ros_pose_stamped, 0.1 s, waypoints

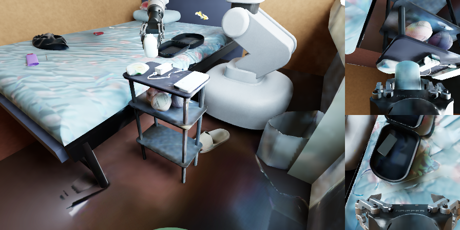R 493 -220 291, -6 16 -98, 95 32 0, 103. L 138 634 201, -44 74 -51, -86 -50 1, 53. Camera -347 1148 407, 47 -63 -61, -81 -59 -2
right_pose: {position: {x: 0.4930, y: -0.2203, z: 0.2912}, orientation: {x: -0.581, y: -0.809, z: -0.050, w: 0.072}}
right_gripper: {position: 0.1030}
left_pose: {position: {x: 0.1377, y: 0.6339, z: 0.2011}, orientation: {x: -0.751, y: 0.435, z: 0.433, w: 0.242}}
left_gripper: {position: 0.0529}

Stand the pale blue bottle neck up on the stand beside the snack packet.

right_pose: {position: {x: 0.4929, y: -0.2204, z: 0.2912}, orientation: {x: -0.577, y: -0.812, z: -0.054, w: 0.070}}
right_gripper: {position: 0.1034}
left_pose: {position: {x: 0.1379, y: 0.6368, z: 0.1842}, orientation: {x: -0.748, y: 0.435, z: 0.435, w: 0.247}}
left_gripper: {position: 0.0420}
